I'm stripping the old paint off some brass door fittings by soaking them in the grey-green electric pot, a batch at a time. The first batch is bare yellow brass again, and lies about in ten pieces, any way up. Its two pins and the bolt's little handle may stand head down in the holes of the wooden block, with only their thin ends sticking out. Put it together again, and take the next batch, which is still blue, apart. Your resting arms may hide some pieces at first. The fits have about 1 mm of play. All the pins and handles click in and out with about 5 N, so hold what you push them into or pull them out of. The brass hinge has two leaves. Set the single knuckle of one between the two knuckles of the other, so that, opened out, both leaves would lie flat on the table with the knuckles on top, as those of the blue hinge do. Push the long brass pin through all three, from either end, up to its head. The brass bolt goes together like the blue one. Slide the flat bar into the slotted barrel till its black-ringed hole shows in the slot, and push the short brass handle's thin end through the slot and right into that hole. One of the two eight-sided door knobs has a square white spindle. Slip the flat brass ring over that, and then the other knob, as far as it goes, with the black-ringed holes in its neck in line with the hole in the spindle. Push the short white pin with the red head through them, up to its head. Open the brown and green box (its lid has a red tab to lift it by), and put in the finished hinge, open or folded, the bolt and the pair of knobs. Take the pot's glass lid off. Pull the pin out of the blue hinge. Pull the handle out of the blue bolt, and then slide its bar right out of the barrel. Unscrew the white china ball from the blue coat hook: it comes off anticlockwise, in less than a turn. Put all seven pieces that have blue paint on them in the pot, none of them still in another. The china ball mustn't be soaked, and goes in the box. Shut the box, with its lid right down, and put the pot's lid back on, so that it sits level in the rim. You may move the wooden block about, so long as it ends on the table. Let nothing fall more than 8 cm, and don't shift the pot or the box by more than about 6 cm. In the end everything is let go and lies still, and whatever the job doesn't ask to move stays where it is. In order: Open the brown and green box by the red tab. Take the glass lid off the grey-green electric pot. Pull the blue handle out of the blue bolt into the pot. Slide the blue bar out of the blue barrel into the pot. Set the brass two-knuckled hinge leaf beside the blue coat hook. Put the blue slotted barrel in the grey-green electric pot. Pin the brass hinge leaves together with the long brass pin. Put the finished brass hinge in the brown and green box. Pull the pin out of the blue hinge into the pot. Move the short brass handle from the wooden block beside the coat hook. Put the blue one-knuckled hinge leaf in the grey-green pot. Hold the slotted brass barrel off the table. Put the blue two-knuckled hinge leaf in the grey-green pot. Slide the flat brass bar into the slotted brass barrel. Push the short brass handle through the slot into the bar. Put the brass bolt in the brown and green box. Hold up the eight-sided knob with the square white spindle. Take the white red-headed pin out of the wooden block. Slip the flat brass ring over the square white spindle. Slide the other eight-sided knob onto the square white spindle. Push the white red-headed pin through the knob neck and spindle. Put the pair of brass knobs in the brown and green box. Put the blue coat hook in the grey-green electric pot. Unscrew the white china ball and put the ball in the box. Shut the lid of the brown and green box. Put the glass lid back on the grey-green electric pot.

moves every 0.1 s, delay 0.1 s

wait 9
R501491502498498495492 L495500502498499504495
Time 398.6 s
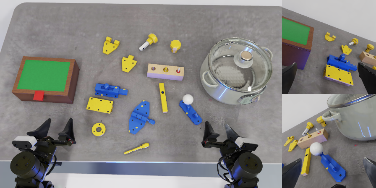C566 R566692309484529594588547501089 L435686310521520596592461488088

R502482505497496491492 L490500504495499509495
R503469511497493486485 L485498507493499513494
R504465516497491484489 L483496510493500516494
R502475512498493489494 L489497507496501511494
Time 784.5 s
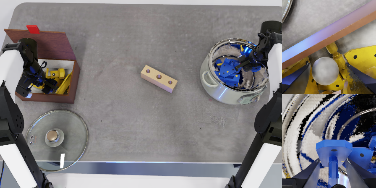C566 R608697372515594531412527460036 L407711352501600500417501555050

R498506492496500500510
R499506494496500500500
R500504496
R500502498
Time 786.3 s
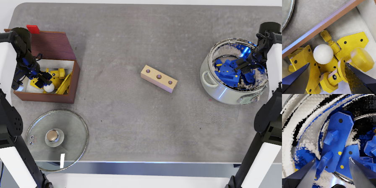C566 R607699370514595527412525459046 L407698353500600503424498565051

L489500510507520507506
L489501510507521507500
L488499511507521508505
L488499511507520508500
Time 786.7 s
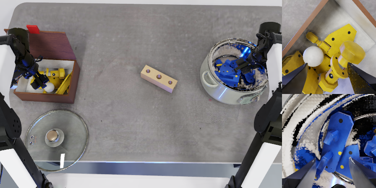C566 R607699370514595527412525459046 L404699356496599511442489581058

L488499511506520509500
L489498510506519509500
L492497508505513507500
L493497507504511506500
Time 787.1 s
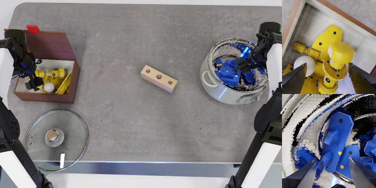C566 R607699370514595527412525459046 L400699358492598518463480591060

L492498507504511507500
L492498507504512507500
L491496507504512508500
L491496507504512508500
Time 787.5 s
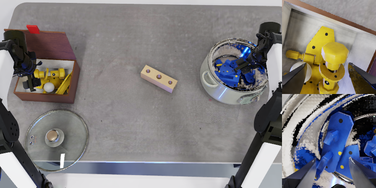C566 R607699370514595527412525459046 L399700360489597522475476594060

L493496505503508506500
L496497504502504503500
L497496503502501502500
L497497502
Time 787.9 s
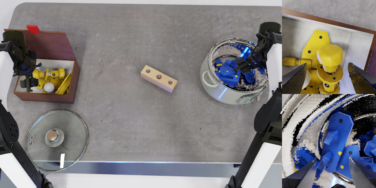C566 R607699370514595527412525459046 L398700361487596525487473595060

L498497502
L498497502
L498497502
L499498501
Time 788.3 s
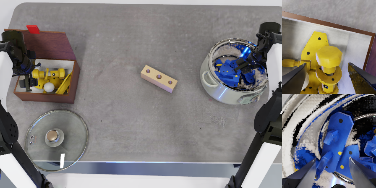C566 R607699370514595527412525459046 L397699362486595526487472595060

hold
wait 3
L499508503
L498514505500501499500
L497515506
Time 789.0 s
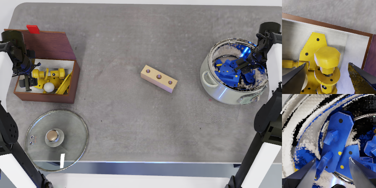C566 R607699370514595527412525459046 L397699362485595527487471595060

L498515504
L500512504
L500511503
L501508502
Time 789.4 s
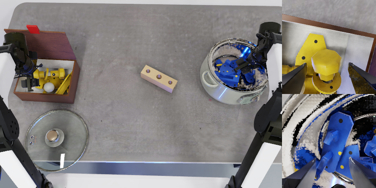C566 R607699370514595527412525459046 L396704364486595527488471595060

L501508502
L500509502
L500511502
L501510502
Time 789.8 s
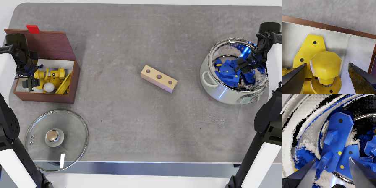C566 R607699370514595527412525459046 L396706365486595527488471595060

L501507502
L501505501
L501504500500501499460
L501503500500501499460
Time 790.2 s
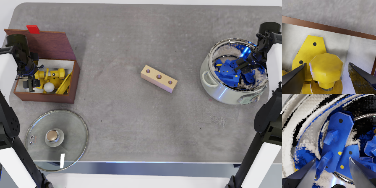C566 R607699370514595527412525459046 L396707365486595527488471595060

L502503500500501498460
L501503500500500499460
L502502500500500499460
hold
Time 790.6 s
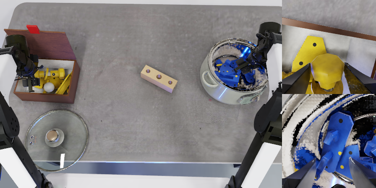C566 R607699370514595527412525459046 L396707365486595528488471595047

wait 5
L497499499500501496490
L495497499501503492490
L495497500501505491490
L493497501501505493490
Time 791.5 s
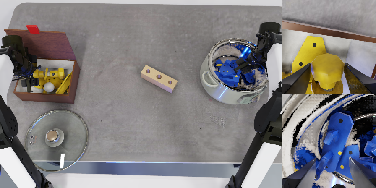C566 R607699370514595527412525459046 L395708365493596528488471595047

L493497502502505495490
L493496503502505495490
L495496503502504498490
L495498503501503499490
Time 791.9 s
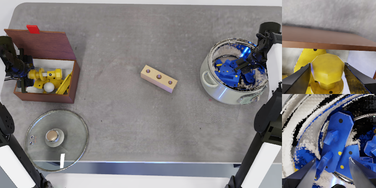C566 R607699370514595527412525459046 L393708365501596529490472595047

L495500503501503500490
L496501503
L498500502
L498500501
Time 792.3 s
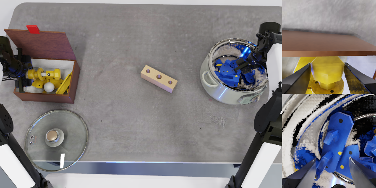C566 R607699370514595527412525459046 L391708365504595530492471595047

L498500501500501501514
L498500501500501501511
L498500501500501501509
L499497501
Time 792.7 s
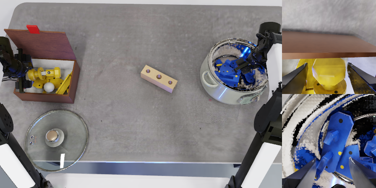C566 R607699370514595527412525459046 L391709365504596529492471595057

L499497501
L499497501
L499498501
L500498501
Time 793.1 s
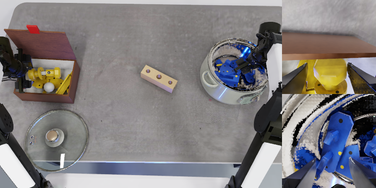C566 R607699370514595527412525459046 L391709365504596529493471595057

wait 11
R500486500 L499492498
R500473500 L499484495
R499461499502500500500 L500475492500501501500
R498458497 L501472491
R493462499502496500500 L502471495501506502500
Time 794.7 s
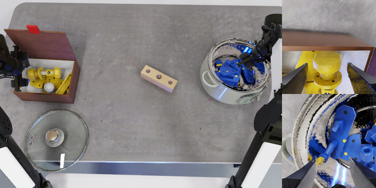C566 R607688371515594529412526460046 L390702364503595531493470595057

R487468502503492499500 L503472499501510503500
R477482507502485498500 L505474504502515505500
R471487512504481498500 L506474506503517506500
R467493514504479498505 L508474508504519507500
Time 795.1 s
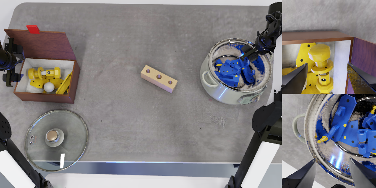C566 R602677372513593534418530451046 L390690364501594534506466594057

R467493514505478497505 L509473508504520507500
R466492514506477496506 L510474507503521508500
R465491513506477496500 L510474507503521508500
R465491513507478496505 L510475506503521508505
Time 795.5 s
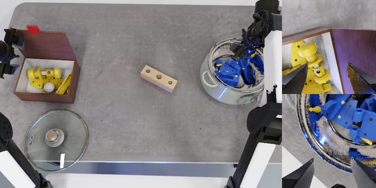C566 R590675378507591542435536433052 L393679368500592539532463587057

R465491511507478496500 L510476505504520508505
R465490511507478496505 L511478504503520508500
R464490510507478496500 L512476504503520508500
R464490509508478495505 L512476504504520509500
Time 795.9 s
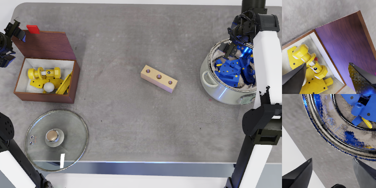C566 R578673382499587549457544421058 L395669370500590545555463575061

R463489508509478495500 L512481502503520509500
R463488507509478495500 L512484502503520509500
R463488506509478495500 L511484503504520509500
R463489504509478495500 L512486503505520509500
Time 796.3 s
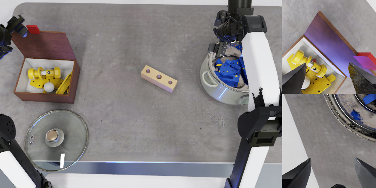C566 R566671384491584554479551417061 L398662370500588548573467560061

R463488503509479495500 L512486503505520510500
R462487502510479495500 L512485504505520510500
R462487501511479495500 L512486504505520510500
R462486500511479495500 L512486503505519510500
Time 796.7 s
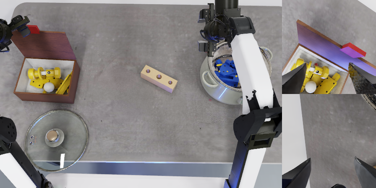C566 R553668386482579558504559420061 L401656371500585553588475540061

R463485500511479495500 L513486503506519511500
R462485498512479495500 L513485504506519511500
R462485497512479495500 L512485504506519511500
R462484496513479495500 L511489505505518511500
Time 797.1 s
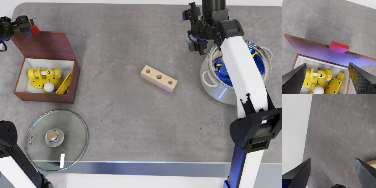C566 R538664385470573561530568433061 L405650371501581558598488515061

R463485494513480495500 L511490506506517510500
R463484493514480495500 L510498510505513507500
R462483492514480495500 L508505513504510505500
R462484491514480495500 L506507511502506502500
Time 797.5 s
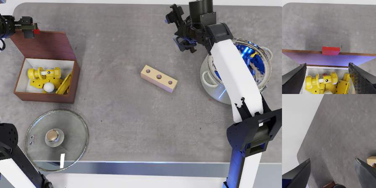C566 R526661384461568562547572449061 L408648372502578562600499499061

R463484490514480495500 L504504507501503500500
R463489488514480495500 L503503504
R462493488513480495500 L503503503
R462501487512480495500 L503502503
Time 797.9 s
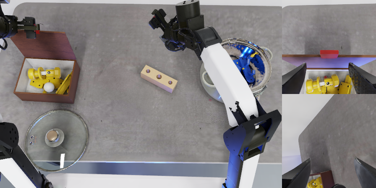C566 R510657379450562560563574476061 L408649374502577563600501495061

R462507488511481495500 L503502503
R474508492508486496500 L503502502
R474508491508486496500 L503501502
R471510489509485496500 L502500501
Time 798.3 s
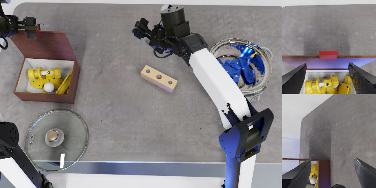C566 R499660375442560555570571497061 L409649375503577563600501494061

R473510489507487497500
R472510488508486497500
R472511487509484496500
R474509488508486497500
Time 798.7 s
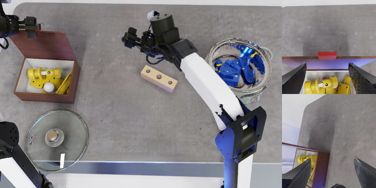C566 R491663372438559551573567511061 L409649375504577564600500494061

R474511485508485498500
R472511484510485498500
R475509486508487498500
R474509484509486498500
